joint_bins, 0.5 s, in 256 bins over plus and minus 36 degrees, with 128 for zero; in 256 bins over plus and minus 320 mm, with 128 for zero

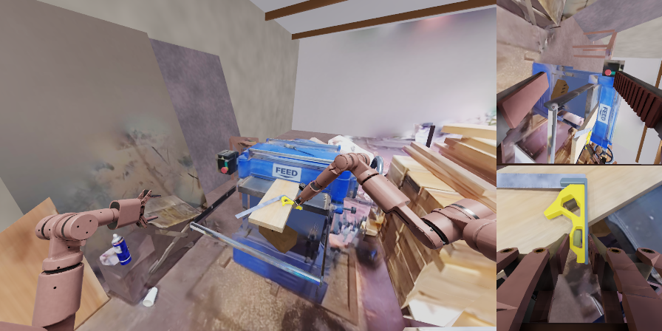R joints -25 70 74 -55 40 81 -14, 720 -228 882, 48 24 -85, 53 -85 6, 24. L joints -112 -105 80 -131 1 87 -81, 636 386 936, 87 -20 -46, 45 -10 89, 80. Torso joints 0. Base. Camera 48 -1 1366, 92 1 -39, 0 -100 -1

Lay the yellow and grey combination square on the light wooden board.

128 129 128 131 128 127 127 200 128 128 128 128 128 128 128 255 128 128 128 128
